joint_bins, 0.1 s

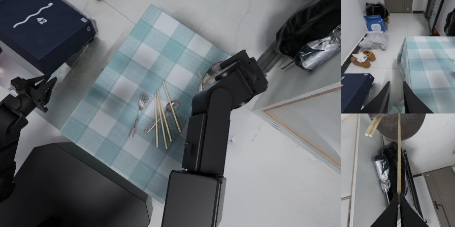R joints -99 18 110 -43 53 45 -33, 739 -262 313, 64 -16 -75, 42 89 16, 3. L joints 3 -5 2 120 6 -1 -54, 443 220 174, 93 -2 -36, -3 -100 0, 19. Camera 486 -180 936, 8 5 -100, 53 -85 0

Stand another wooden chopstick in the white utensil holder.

135 127 126 129 127 127 135 0 128 128 128 128 128 128 128 50
